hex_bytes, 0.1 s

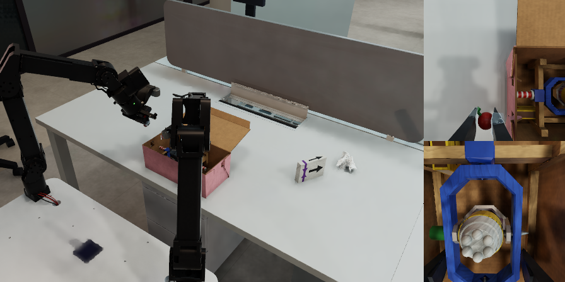R -79 778 1001, -23 96 18, 60 0 80, 66. L -223 687 1091, 30 86 40, 80 0 -59, 15. Camera 833, 0 57 82, 100 0 0

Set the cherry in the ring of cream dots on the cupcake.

81C7FB7968008008003FF800800800800800800E64
